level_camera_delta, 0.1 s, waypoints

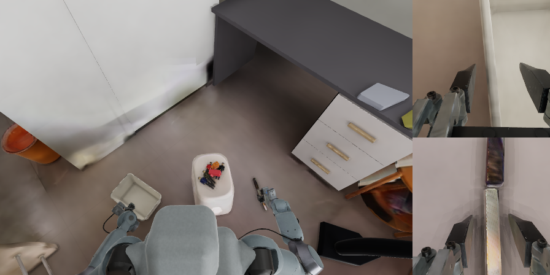R 384 1528 402, -16 86 48, 95 0 31, 39. L -490 1437 291, -32 86 40, 61 -13 78, 47. Camera 1542, 1 87 49, 100 -1 0

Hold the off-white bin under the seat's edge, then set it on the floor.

R501500500500500500499 L500500500501500499499
